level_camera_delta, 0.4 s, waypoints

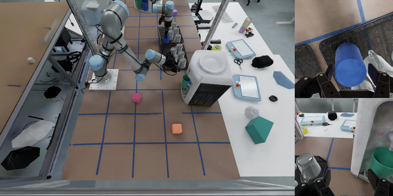R 258 849 765, 83 55 6, 8 -1 -100, 77. L 196 910 1291, 0 100 1, 28 -1 96, 74. Camera 1004, -2 88 48, 100 2 0

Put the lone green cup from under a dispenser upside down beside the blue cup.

R494518390501500497501 L499501500499500500501
